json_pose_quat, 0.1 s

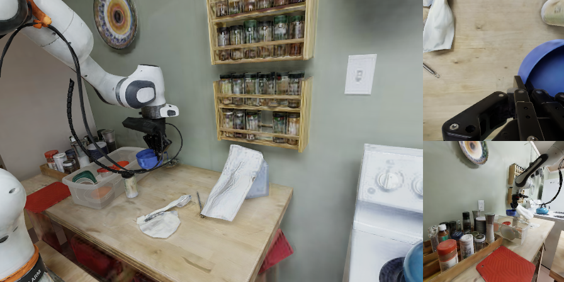R 523 57 152, 1 11 -99, 1 99 11, 4. Camera -72 -591 524, 78 52 -35, 52 -85 -8
{"arm": {"position": [0.523, 0.057, 0.152], "rotation": [0.003, 0.005, 0.998, 0.055], "gripper": 0.004}}

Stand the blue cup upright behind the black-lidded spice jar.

{"arm": {"position": [0.549, 0.057, 0.113], "rotation": [0.001, 0.005, 0.999, 0.054], "gripper": 0.000}}
